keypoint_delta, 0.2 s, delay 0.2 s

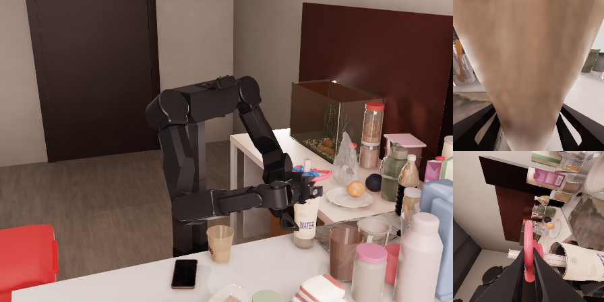R 275 610 1403, 72 -1 69, 14 98 -13, 13. L 280 815 1472, 46 1 -89, -89 1 -46, 76. Base. Camera 896, 0 34 94, 100 0 0

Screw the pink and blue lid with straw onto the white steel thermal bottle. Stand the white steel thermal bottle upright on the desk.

R499500501503513497500487501 L498500500504500502496500498 B500500500
